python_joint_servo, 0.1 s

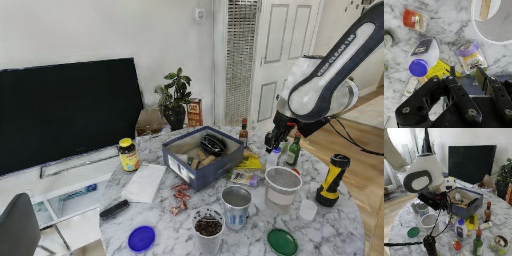R joints -2 4 -7 -150 7 168 -11, 481 -88 187, 22 -3 -98, 11 99 0, 39. Camera 229 528 591, 68 -58 -45, -66 -75 -5
arm.servo_j([-0.038, 0.071, -0.129, -2.625, 0.125, 2.940, -0.184])
arm.gripper.move(0.039)

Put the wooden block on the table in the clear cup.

arm.servo_j([-0.118, 0.176, -0.099, -2.466, 0.260, 2.859, -0.449])
